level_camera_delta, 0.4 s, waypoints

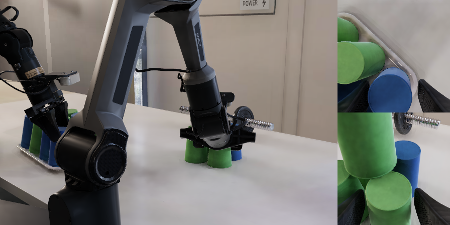R 121 261 883, 21 43 88, 97 0 -23, 57. L -251 234 866, 41 91 -4, -12 1 -99, 54. Camera 321, 0 21 98, 100 0 0

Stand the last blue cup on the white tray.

R492484467500500500499 L494420500499500492516
